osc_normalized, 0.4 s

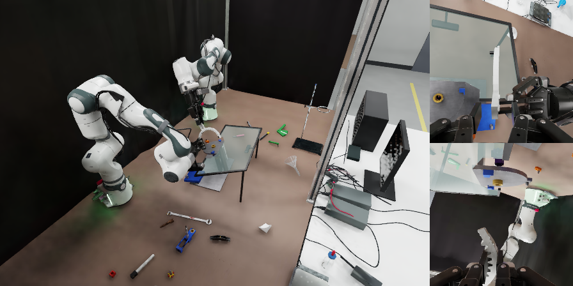R 350 -184 325, -19 98 -11, -93 -21 -29, 14. L 334 -146 419, 50 -27 -82, 11 -93 36, 43. Camera 954 -1103 1122, -39 70 -60, 88 48 0

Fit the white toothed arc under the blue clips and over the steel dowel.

[0.000, 0.000, 0.000, 0.000, 0.000, 0.000, 1.00, 0.000, 0.000, 0.003, 0.000, 0.000, 0.000, 0.03]
